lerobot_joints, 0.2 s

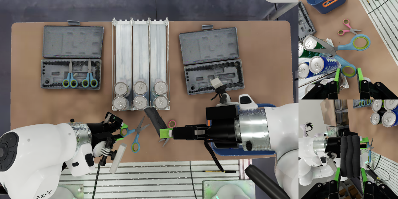R joints 20 -25 1 -133 65 111 -2, 378 -60 346, -8 87 -49, -9 -50 -86, 43. L joints -75 -28 40 -144 -12 139 87, 367 77 190, 0 -52 -85, -90 36 -23, 34. Camera 442 1 856, 5 -3 -100, -1 -100 3
{"right_j1.pos": 19.6, "right_j2.pos": -24.7, "right_j3.pos": 0.8, "right_j4.pos": -132.9, "right_j5.pos": 65.2, "right_j6.pos": 110.9, "right_j7.pos": -2.4, "right_grip.pos": 51, "left_j1.pos": -75.3, "left_j2.pos": -28.3, "left_j3.pos": 39.5, "left_j4.pos": -143.8, "left_j5.pos": -11.8, "left_j6.pos": 139.3, "left_j7.pos": 87.2, "left_grip.pos": 40}

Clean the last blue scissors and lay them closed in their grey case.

{"right_j1.pos": 21.0, "right_j2.pos": -26.0, "right_j3.pos": 2.7, "right_j4.pos": -136.7, "right_j5.pos": 67.8, "right_j6.pos": 114.5, "right_j7.pos": -3.9, "right_grip.pos": 3, "left_j1.pos": -79.6, "left_j2.pos": -28.4, "left_j3.pos": 43.2, "left_j4.pos": -142.6, "left_j5.pos": -13.3, "left_j6.pos": 140.7, "left_j7.pos": 96.1, "left_grip.pos": 0}
